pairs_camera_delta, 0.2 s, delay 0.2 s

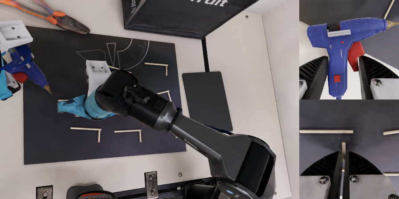R -158 33 696, -43 19 88, 90 -1 44, 3. L -315 -56 605, -4 19 98, 54 83 -14, 45. Camera 720, 43 -19 -88

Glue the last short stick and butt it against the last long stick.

R: position x=+0 y=+0 z=+16 rotation rx=-1.6 ry=+1.1 rz=+0.3 grip=-3 | L: position x=+0 y=+0 z=+0 rotation rx=+0.1 ry=+0.0 rz=+0.0 grip=-45
